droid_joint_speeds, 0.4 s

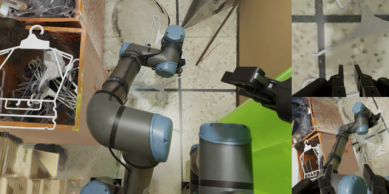R joints -1 -95 10 29 -63 -78, 255 -155 741, 46 48 -75, -22 -75 -62, 50. L joints -103 -121 -94 -58 89 -196, 584 -68 51, -5 0 -100, -4 100 0, 19. Camera 74 0 1211, 30 3 -95, 5 -100 -2

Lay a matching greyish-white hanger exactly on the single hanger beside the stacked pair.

[0.00, 0.00, 0.00, 0.00, 0.00, 0.00, 0.43, -0.06, 0.07, -0.13, 0.02, -0.03, 1.88, 0.79]
